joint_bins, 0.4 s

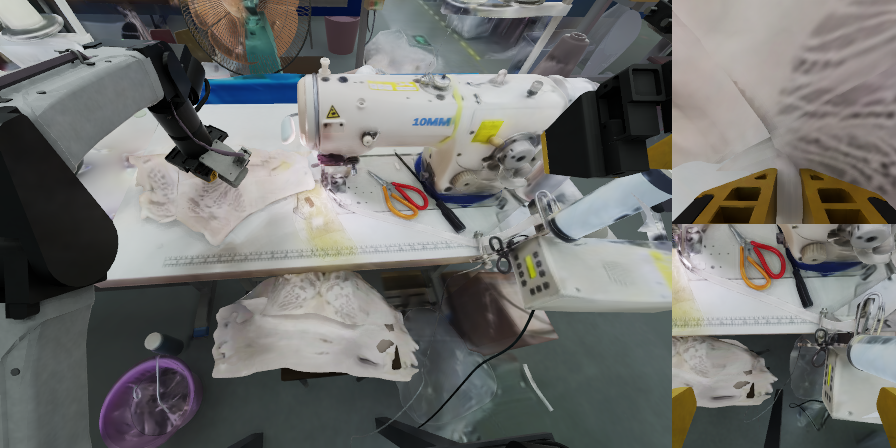R joints -13 76 99 -85 -5 -10, 269 -274 314, 49 0 -87, -2 -100 0, 94. L joints -4 143 133 -68 0 117, 534 196 53, 21 0 -98, -85 50 -18, 9. Camera 116 -9 459, 55 -9 -83, -9 -99 5

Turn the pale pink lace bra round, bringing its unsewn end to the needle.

128 128 128 128 128 128 255 125 128 129 121 128 126 10
